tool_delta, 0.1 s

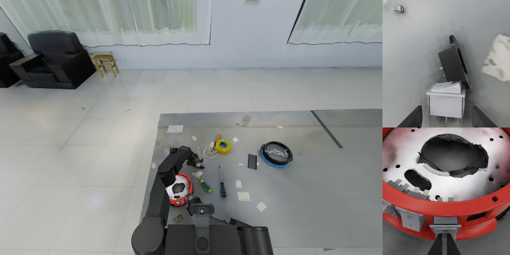R -47 1093 367, -51 63 59, 76 0 65, 4. L 15 1135 671, 43 90 0, -35 17 -92, 43. Camera 1158, -2 72 69, 100 2 0

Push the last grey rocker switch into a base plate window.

R503499506500500500515 L504501503500499501501
